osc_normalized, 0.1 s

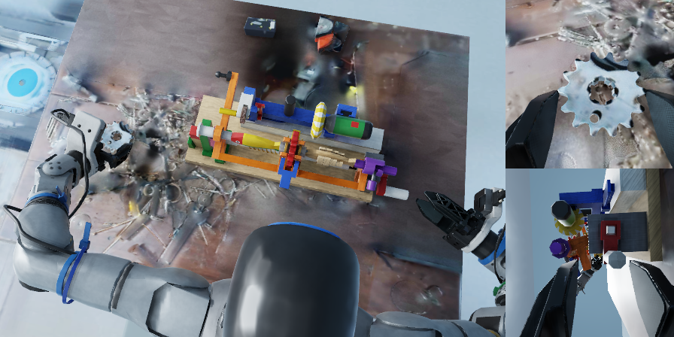R 250 -213 79, 50 87 -2, -5 0 -100, 38. L 278 365 21, 73 -20 -65, -26 -97 0, 64. Camera -1 41 859, 31 6 -95, 19 -98 0

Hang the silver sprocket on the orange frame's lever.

[0.000, 0.000, 0.000, 0.000, 0.000, 0.000, 0.06, 0.001, 0.000, 0.013, 0.000, 0.000, 0.000, -0.17]
